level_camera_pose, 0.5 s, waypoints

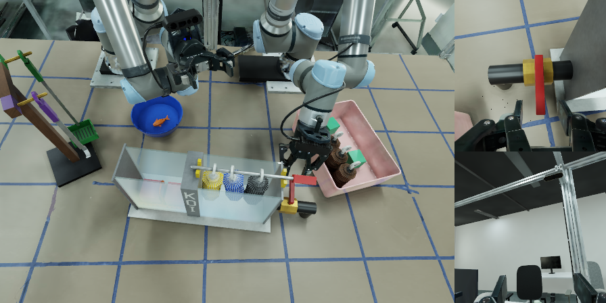R -5 362 378, 39 -34 -86, -90 4 -43, 78. L 246 664 308, -7 86 -50, -99 0 15, 45. Camera 796, 6 87 50, 100 -7 0
R499590345539466414410504457078 L562666327493586450401500515045

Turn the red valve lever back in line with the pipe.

R499590345539466415410504457078 L561671324493586450401500515020
